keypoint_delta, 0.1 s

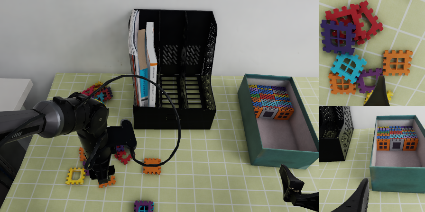R 329 478 221, -2 36 93, 100 5 0, 100. L -133 562 269, -2 100 -3, 29 -2 -96, 55. Camera 629, 1 76 65, 100 -1 0

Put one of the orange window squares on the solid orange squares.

R500500500500500500500499500 L501505501499501497497500506
